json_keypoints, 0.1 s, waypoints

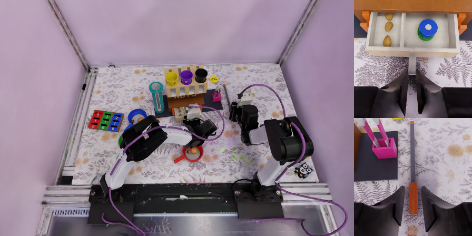R 399 -253 63, 93 10 -35, 9 -100 -3, 29. L 341 -30 19, 87 15 -47, 17 -99 0, 11. Camera -180 15 967, 50 2 -86, 0 -100 -2
{"right": {"points": [286.6, -264.4, 104.4, 396.3, -228.4, 63.5, 400.8, -277.4, 62.1]}, "left": {"points": [236.3, -47.8, 75.8, 343.3, -45.2, 19.3, 338.1, -14.6, 19.4]}}

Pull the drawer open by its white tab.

{"right": {"points": [286.3, -264.7, 103.8, 396.0, -228.2, 63.1, 400.6, -277.5, 61.6]}, "left": {"points": [208.4, -48.2, 82.4, 314.2, -41.8, 25.4, 311.2, -22.0, 25.4]}}
